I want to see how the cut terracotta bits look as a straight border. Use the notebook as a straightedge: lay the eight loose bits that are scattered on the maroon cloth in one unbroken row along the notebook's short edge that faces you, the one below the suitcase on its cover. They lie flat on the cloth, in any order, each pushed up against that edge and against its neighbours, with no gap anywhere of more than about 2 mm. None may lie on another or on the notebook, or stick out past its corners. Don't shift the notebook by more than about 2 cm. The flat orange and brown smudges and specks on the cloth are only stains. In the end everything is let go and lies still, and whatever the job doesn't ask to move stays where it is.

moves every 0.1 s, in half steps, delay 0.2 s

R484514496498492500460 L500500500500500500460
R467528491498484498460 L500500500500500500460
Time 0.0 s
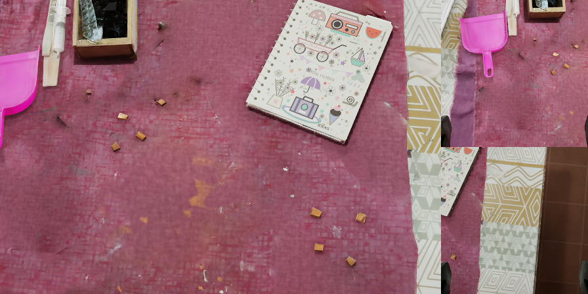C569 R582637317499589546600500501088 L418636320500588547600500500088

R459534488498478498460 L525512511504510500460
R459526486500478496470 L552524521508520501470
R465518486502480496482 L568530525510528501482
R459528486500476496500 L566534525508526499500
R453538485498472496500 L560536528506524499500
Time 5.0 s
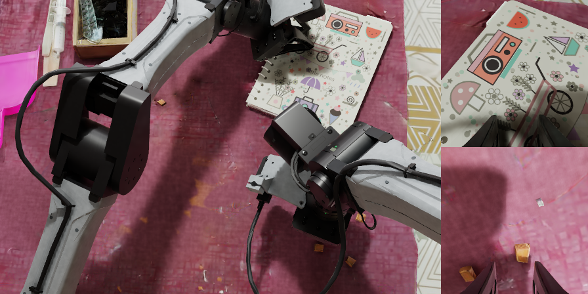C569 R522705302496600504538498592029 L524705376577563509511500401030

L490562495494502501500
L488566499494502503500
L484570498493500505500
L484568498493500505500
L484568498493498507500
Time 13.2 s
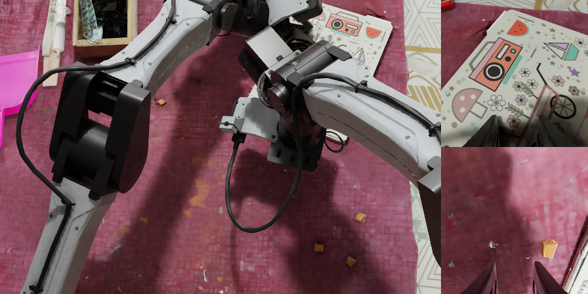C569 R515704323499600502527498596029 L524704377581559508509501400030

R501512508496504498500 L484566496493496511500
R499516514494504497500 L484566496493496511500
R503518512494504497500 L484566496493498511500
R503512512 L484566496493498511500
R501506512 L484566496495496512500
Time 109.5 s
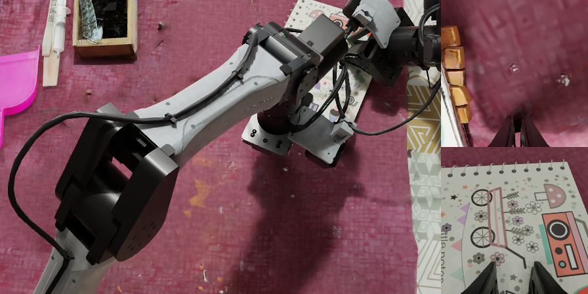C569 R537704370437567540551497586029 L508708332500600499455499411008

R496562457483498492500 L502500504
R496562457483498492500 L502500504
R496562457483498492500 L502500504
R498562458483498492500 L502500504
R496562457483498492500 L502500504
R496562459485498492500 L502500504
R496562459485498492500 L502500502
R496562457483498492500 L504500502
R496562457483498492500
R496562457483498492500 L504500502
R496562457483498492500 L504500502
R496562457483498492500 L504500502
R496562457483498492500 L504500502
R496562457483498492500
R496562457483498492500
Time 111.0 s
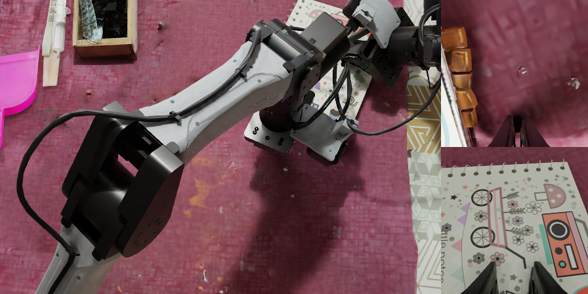C569 R537704370437567540551497586029 L509709333500600499455499411008

R496562457483498492500 L502500500500500500522
R496562457483498492500 L502500500500500500522
R496562457483498492500 L502500500500500500516
R496562457483498492500
R496562457483498492500
R496562459485498492500
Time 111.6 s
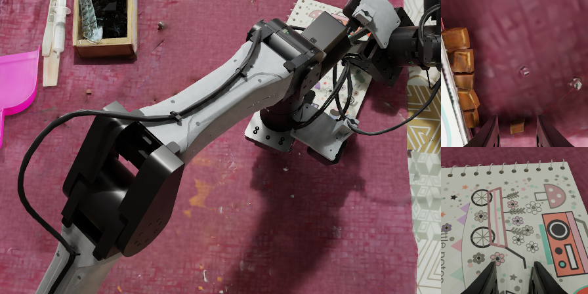C569 R537704370437567540551497586029 L509708333500600499455499411029

R496562459485498492500 L502460502504500496500
R496562457483498492500 L506420505507500493500
R496562457483498492500 L504436480509492489500
R496562457483498492500 L504460456511484487500
R496562457483498492500 L489478433507476489500
R496562457483498492500 L481486424505470492500
R496562457483498492500 L486500456500474498500
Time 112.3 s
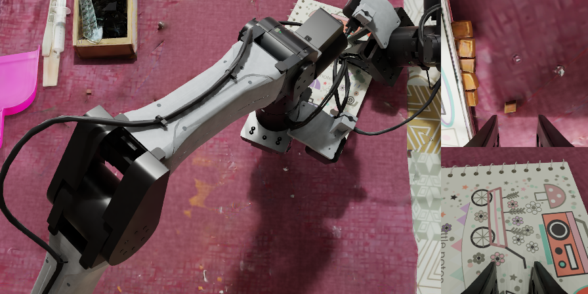C569 R537704370437567540551497586029 L507704328503600503461503408029

R496562457483498492500 L491508487496480502500
R496562457483498492500 L495516508493486505500
R496562457483498492500 L495518510495490506500
R496562457483498492500 L497518512496492504500
R496562457483498492500 L499510510498494502500
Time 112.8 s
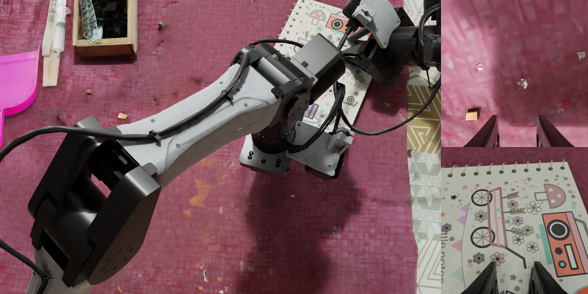C569 R537704370437567540551497586029 L506707325500600500469500405029

R496562457483498492500 L505504515
R496562457483498492500 L505502515
R496562457483498492500 L502500516
R496562457483498492500 L498500518
R496562459485498492500 L496498520
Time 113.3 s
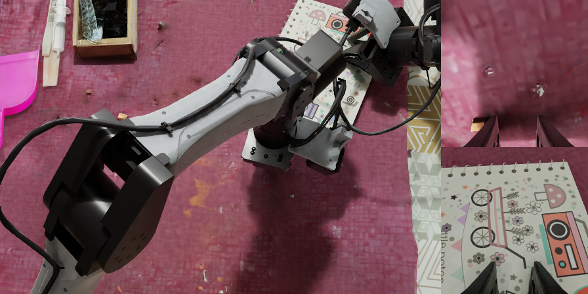C569 R537704370437567540551497586029 L507709327499600499470499405029

R496562459485498492500 L496498520
R496562457483498492500 L498500516
R496562457483498492500 L499500510
R496562457483498492500 L500500504
R496562457483498492500
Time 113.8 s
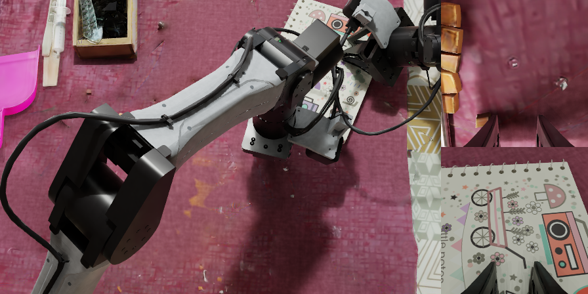C569 R537704370437567540551497586029 L506709331500600500471499404029

R496562457483498492500
R496562457483498492500
R496562457483498492500
R496562457483498492500
R496562457483498492500
R496562457483498492500 L499502506500510500500
R496562457483498492500 L503504510500520500500
R496562457483498492500 L505504513500518500500
R496562457483498492500 L505502511500510500500
R496562457483498492500 L507502511
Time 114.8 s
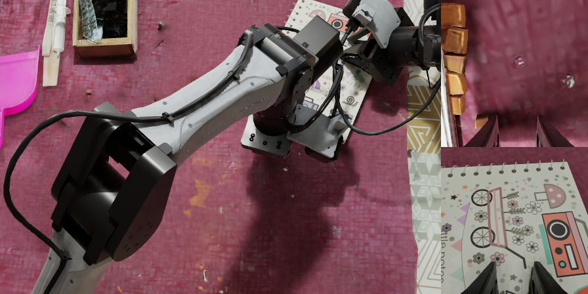C569 R537704370437567540551497586029 L507709333500600500465500406029

R496562457483498492500 L509500511
R496562457483498492500 L509500511
R496562459485498492500 L507500509
R496562459485498492500 L505500507500490500500
R496562457483498492500 L502500504500476500500
